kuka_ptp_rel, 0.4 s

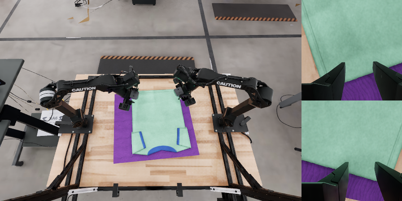R joints -26 87 68 -53 -6 -51, 135 -158 155, 5 32 -95, 90 39 18, 31. L joints 20 91 70 -47 4 38, 116 115 151, 7 -38 -92, -94 28 -19, 31. Camera -253 8 928, 42 0 -91, -1 -100 -1

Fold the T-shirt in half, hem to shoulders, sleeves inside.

R: PTP_REL {A1 -3.13, A2 1.93, A3 1.53, A4 0.18, A5 -0.42, A6 1.71}
R: GRIP(32.0)
L: PTP_REL {A1 3.53, A2 0.64, A3 0.13, A4 0.64, A5 0.98, A6 -1.69}
L: GRIP(31.5)
